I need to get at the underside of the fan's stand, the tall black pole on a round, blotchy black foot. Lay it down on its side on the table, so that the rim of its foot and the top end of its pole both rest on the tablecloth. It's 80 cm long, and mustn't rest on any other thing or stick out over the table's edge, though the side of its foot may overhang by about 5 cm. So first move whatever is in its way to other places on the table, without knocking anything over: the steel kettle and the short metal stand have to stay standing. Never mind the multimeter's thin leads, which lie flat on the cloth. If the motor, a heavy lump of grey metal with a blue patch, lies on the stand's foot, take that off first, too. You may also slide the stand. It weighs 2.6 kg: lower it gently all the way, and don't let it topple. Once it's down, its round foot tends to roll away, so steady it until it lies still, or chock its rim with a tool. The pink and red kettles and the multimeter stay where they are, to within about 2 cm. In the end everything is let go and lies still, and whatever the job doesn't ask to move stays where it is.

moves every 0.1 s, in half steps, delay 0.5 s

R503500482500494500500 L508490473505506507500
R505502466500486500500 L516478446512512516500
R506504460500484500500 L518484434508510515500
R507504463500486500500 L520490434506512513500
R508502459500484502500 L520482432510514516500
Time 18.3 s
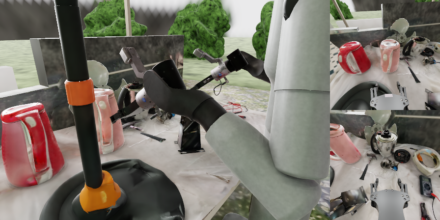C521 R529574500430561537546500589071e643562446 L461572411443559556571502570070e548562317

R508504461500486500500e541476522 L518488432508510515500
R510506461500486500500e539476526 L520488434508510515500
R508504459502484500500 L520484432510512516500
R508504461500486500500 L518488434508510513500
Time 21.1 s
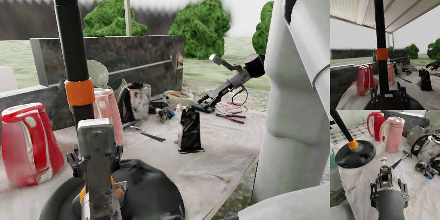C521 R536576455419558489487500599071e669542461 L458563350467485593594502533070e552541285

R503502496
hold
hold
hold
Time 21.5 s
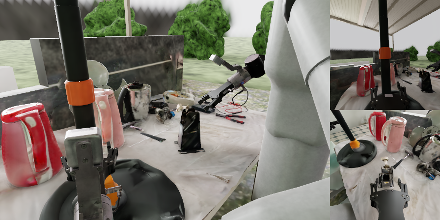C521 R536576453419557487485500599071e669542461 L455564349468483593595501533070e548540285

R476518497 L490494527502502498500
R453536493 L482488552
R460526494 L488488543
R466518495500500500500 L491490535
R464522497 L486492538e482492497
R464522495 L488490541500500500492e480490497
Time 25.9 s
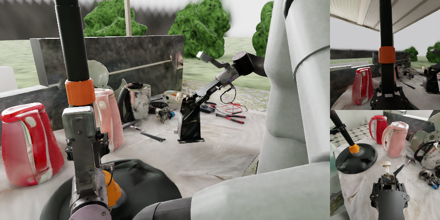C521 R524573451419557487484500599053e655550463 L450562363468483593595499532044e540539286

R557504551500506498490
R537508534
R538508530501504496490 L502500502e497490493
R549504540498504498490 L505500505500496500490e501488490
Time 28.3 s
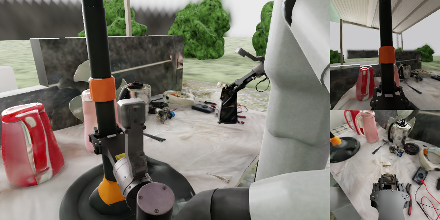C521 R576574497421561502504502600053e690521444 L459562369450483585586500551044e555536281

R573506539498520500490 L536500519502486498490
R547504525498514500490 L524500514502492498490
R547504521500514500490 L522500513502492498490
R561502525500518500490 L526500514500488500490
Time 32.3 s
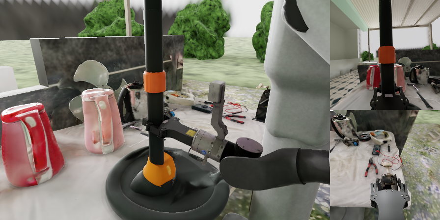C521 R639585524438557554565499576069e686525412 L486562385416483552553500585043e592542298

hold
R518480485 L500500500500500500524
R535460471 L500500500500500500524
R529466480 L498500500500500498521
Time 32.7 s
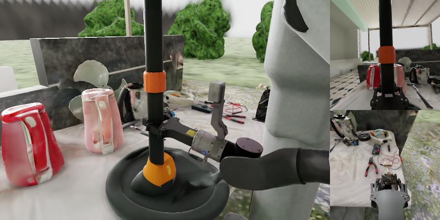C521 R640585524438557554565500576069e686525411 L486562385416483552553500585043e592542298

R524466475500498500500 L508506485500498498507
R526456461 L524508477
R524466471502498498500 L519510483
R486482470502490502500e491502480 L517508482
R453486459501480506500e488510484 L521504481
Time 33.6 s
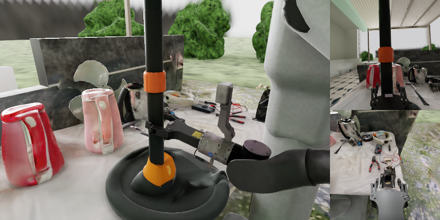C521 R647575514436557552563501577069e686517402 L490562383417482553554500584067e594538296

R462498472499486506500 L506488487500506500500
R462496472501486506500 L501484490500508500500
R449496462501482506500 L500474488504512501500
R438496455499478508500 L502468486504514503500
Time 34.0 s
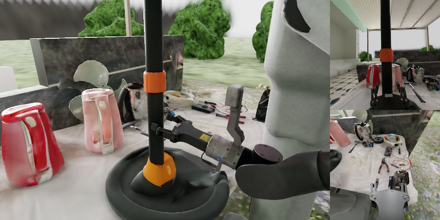C521 R637573504427553542551503586069e684518400 L495561379419481555557499582067e594534292

R462496472499486506500 L499484490500508502500
R461494474501486506500 L499484490500508502500
R447494462501480506500 L500474488504512501500
R436494454501478508500e510490514 L502470488504514503500
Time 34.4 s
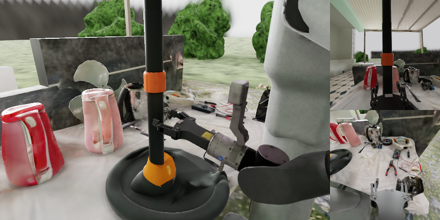C521 R628573497420550532541506591069e684518399 L496556377423480561562497578067e590528286

R460494472501486506500e512486514 L501484492500508502500
R464498470499486504500 L499484492500508500500
R449496462499482506500 L498474488502512500500
R438494453501476510500 L500470488502514502500
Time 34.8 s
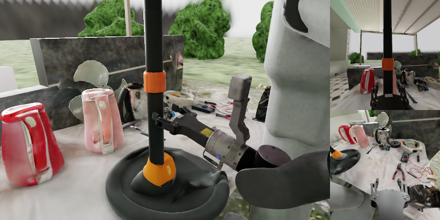C521 R619573490415547522529508595069e684518400 L496551375429477566569496573067e585523280

R460494472501484506500 L501484494502508502500e495482493
R461494474499486506500 L501484494502508500500e501486496
R449494462501482506500e509500522 L494474487502510500500
R438494453501480508500e510502526 L497468490502514502500
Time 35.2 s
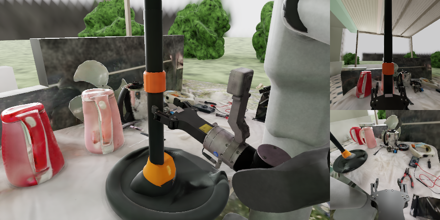C521 R610572483411544512518509598069e686517402 L497546373434475571574496567067e579517275

R462496468499486504500 L501484496502510502500e504488499
R462494470499486504500 L501484496502508502500e516496502
R449494460501482506500 L492474489504508501500
R438492455501480508500 L495470491502514502500
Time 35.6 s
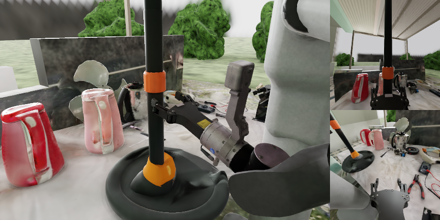C521 R600572476408540501506510599069e687518405 L497541371441473576579495561067e575512272

R462494472501488506500 L499484496500510502500e514496502
R462492472501488506500 L498484498500508500500e531508507
R449494460501484504500e505508533 L489470490504508501500
R438490453501482506500e506514543 L493466493504512503500
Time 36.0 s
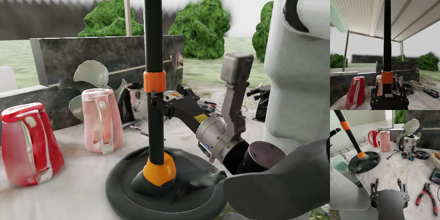C521 R591572468407537491494510599069e688519409 L497536370447470580584495554067e573508271

R464494468499488504500 L496482497502508502500e518510505
R464494470499490504500 L496484497502508502500e531522509
R451494460499486504500 L487470492504508503500
R440488453501482506500 L488468496504512503500
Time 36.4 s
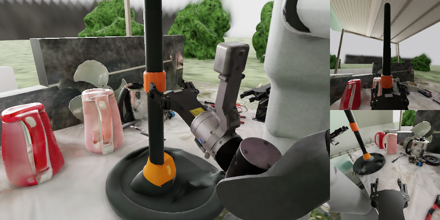C521 R582571461408533482484509598069e688523412 L497532369455469583589494546067e572505270

R462492472501488504500 L494484499502508502500e519522509
R462490470501490504500 L494484499500508502500e530536513
R451494460501488504500 L487468494504508503500
R441488451501484506500 L488466496504512503500
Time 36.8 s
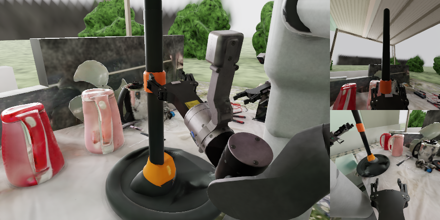C521 R574571454409531473475509596069e688525418 L497526369462466586592495539067e573505271

R462490470499490504500 L494482499502508500500e511530510
R462490470501490504500 L492482501502506500500e516540513
R451494460502488502500 L486468498506508503500
R442488453501486504500 L488464500505512505500
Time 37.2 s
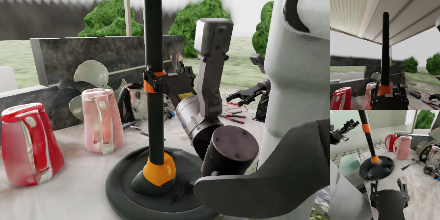C521 R565570447411530466467508594069e686530424 L497522369470464588595495531067e574508271

R464488470501492504500 L492480501502508502500
R464490470501492504500 L492480503502508500500e493524505
R451492460502490502500 L490472503504512501500e485528506
R442490453501488504500 L486464502506512503500
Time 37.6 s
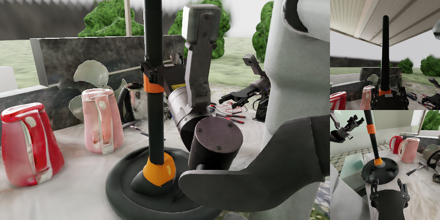C521 R556570439413529459459507591069e682536429 L496517369477462590597495523067e575512272

R464490472499492504500 L490478503502508502500
R464492472500492502500e468524526 L492480503502508502500
R451494460502490500500e455534530 L490472503504512501500
R444490453502488502500 L487466504504514503500
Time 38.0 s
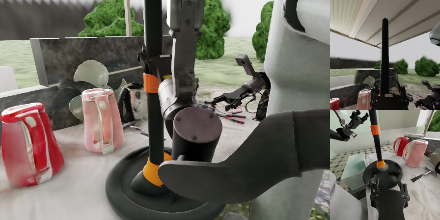C521 R547569431416528453453506588069e677543433 L495512370485460590599496515067e571515272

R464490472501492504500 L492480503502506502500
R464492472501492504500 L492480503502506502500
R451494460502490502500 L490472503504512501500
R442490453500488502500 L487466504504514503500
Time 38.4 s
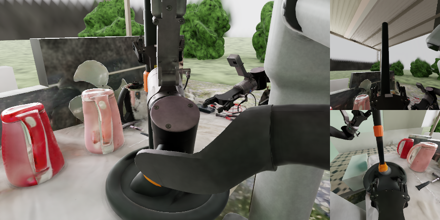C521 R538568424419527448447505585069e669550438 L493507370492458590600497507067e566517272

R464490472499494504500 L492478503502508502500
R464490472501494504500 L492478503504508503500
R453494461502490502500 L489472504504512501500
R442490453502488502500 L489468506504514501500
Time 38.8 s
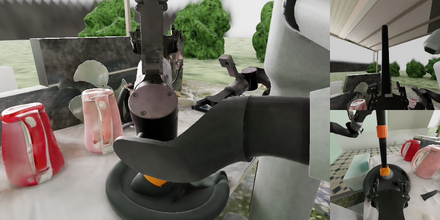C521 R530568417422527443442504581069e660556441 L492502371500456590600498499067e560517272

R464492472502492502500 L492478503502508500500
R464490470500492502500 L494492501e493510505
R453494461500490502500 L496496497e501512504
R448490456502488502500 L496496497
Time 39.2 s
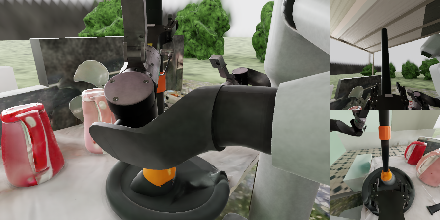C521 R521567409425526439437503578069e649561442 L490497372508454588600499491067e553517272

R466492473502492502500 L496498497
R471492478502494502500 L496498497
R471496478502494502500 L496498497
R473494478
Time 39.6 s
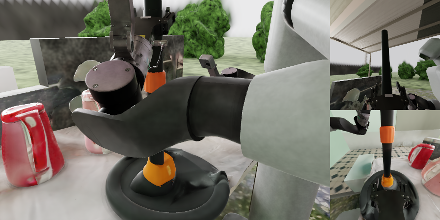C521 R512566402429526434432502573069e637564443 L490494373513453588599500486067e548517272

R478496483500496502500e471498516
R482496485e475496521
R485498492502496500500
R489498490
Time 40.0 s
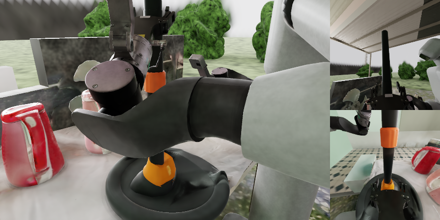C521 R505565396433526431428501570069e627565443 L489494373512453587599499486067e548518272

R489496490
R489498490500496500500
R487498492
R491496495
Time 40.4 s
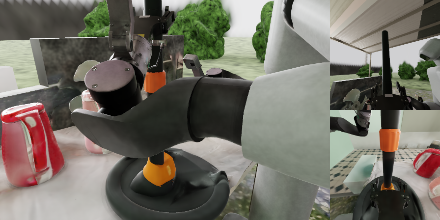C521 R501565392435526429427501568069e622565445 L489494372512453587599499486067e548518272

R496496497e496496516
Re498496516
hold
hold
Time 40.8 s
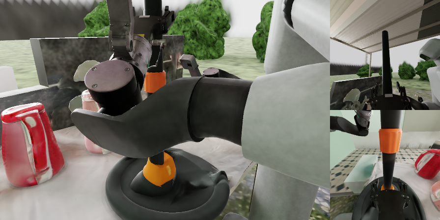C521 R498565390436526428425501566069e619565445 L489494372512453587599499486067e548518272

hold
Le507528509
Le515554520
Le516566529
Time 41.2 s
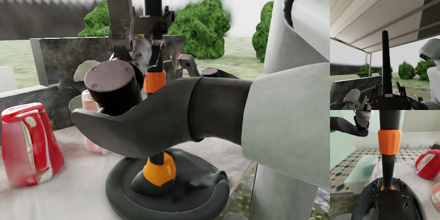C521 R498564390436526427425501566069e617564447 L489494372512453587599499486067e549518273

Le515568533
Le514574541
Le513580548
Le512582556
Le509582562
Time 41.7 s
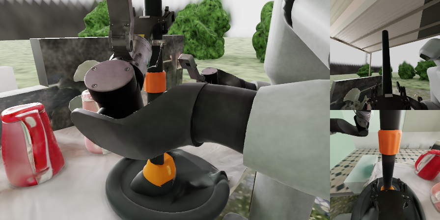C521 R498564390436526427425500566069e617564447 L489494372512453588599499486067e550524275

Le506580568
Le504576571
Le502568569
hold
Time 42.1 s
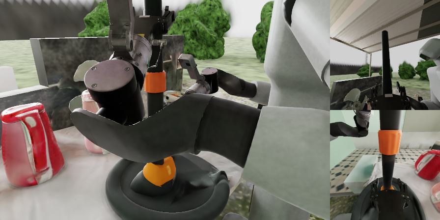C521 R498564390436526427425500566069e617564447 L489494372512453588599500486067e553535280

hold
L499504504
L499502504
L500502502
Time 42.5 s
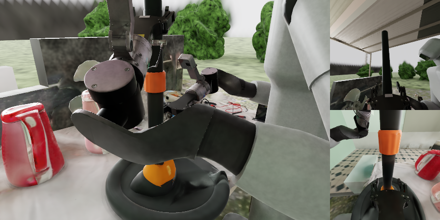C521 R498564390436526427425500566069e617564447 L489494372512453588599500486067e554545289

hold
hold
hold
hold
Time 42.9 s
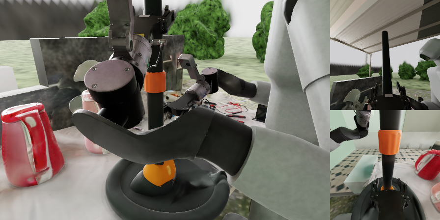C521 R498564390436526427425500566069e617564447 L489493372512453587599500486067e554549293

hold
R481506479 L504488525
R463512460 L509476550
R464510456 L513474550
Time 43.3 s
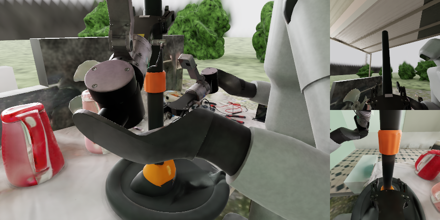C521 R498564390436526427425500566069e617564447 L489493372512453587599499486067e554550294

R469508465e465494501 L510478540e479492493
R474508472502500502492e470492510 L507482533500500502493e481490489
R479508475502498502492 L508486531500500502493
R490502482500498500495 L506492517500502502460
R497498493 L503496505500502502460
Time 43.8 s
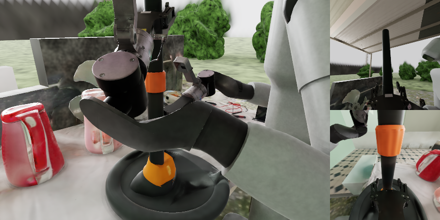C521 R493566385436526427425500566069e613564445 L490491378511453587599499487067e552551295

L500500502500500500460
L502500502500500500460
L502500502500500500460
L502500500500500500460
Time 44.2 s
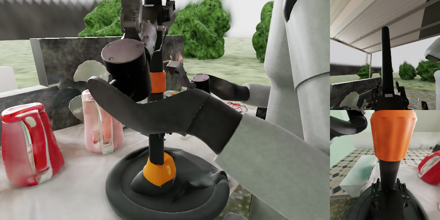C521 R488568380436526427425500566062e608563445 L491487385512453587599500487055e549550295

R500496500 L503496507
R499492504498500502500 L506494513498500502490
R501486508494500501500e501496522 L509490524496502501490
R503484510493500503500e504494527 L514486530493502503490
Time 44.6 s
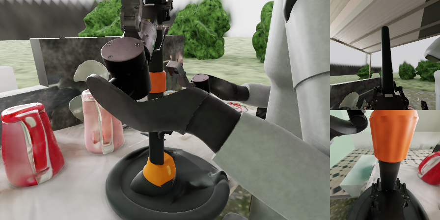C521 R488568380436526427425500566062e607563444 L491487385512453587599500487042e548550295

R506482515495500505500 L519484539491502505490
R508480517492500503500 L520482545491502505490
R509476522488500502500 L522480556489502504490
R508472525487500504500 L525478562487502504490
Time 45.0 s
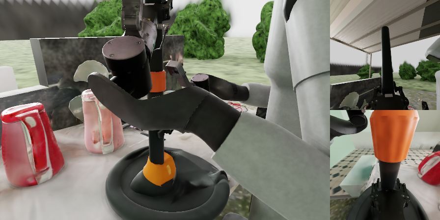C521 R488567380436525427425501566062e608563445 L491487386511453588599500487042e548550295

R510472528487500504500e513496524 L529478567487502506490
R510472530487500504500e512496526 L530480569487504506490
R507480521491498505500 L525484550491504505490
R507480523490502503500 L525486550491502505490
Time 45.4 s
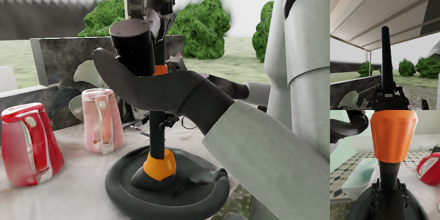C521 R489564383436519426425503566062e609562449 L493484394512459590599500487042e542548294

R508474529487504504500 L525486562487502504490e437464505
R508476525489504504500 L528488557489504506490e441464505
R508474527488508502500 L528490557489504506490
R509468534483510504500 L525490564487502504490
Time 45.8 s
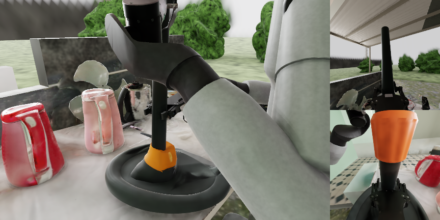C521 R491558389435511424425507565062e612562452 L496480407513467594599502487042e531545295

R510470528485510504500 L526490556489502504490
R509470532486512502500 L526492556489502504490
R511464536484516502500e534504491 L527494565489502504490
R509466532486514502500 L524494556489504504490
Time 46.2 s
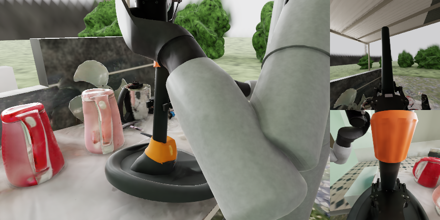C521 R492554395433504426427511567062e615563452 L500478419514475596599503487042e520539297

R511466534486516502500 L522496556489504504490
R512462540482520501500 L521496564489502504490
R511470532486516502500 L519496551492500503490
R511474536486518500500 L518498553492500503490
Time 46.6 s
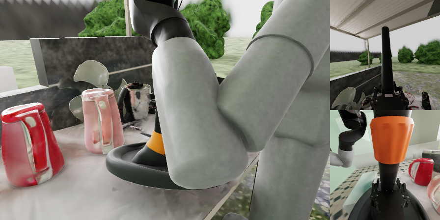C521 R493549401427496432433518572062e621564450 L503476431514483598599504487042e509534304

R513470546480522499500 L521500564490502503490
R513478534486516500500 L519500547492502503490
R513482536486518498500 L517500547492502503490
R515476551482524495500 L519502561490502503490
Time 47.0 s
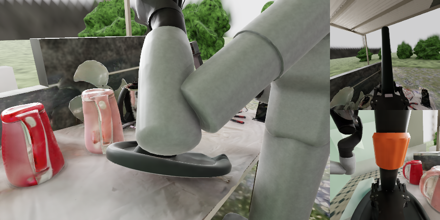C521 R495543409419489443442526577062e628564446 L507476443515492599599506486042e500532317

R513484534488516496500 L515502547494500501490
R513486536486516496500 L515502547493500503490
R515482551482522495500 L518506559490502503490
R513486536488516498500 L514504544492502503490
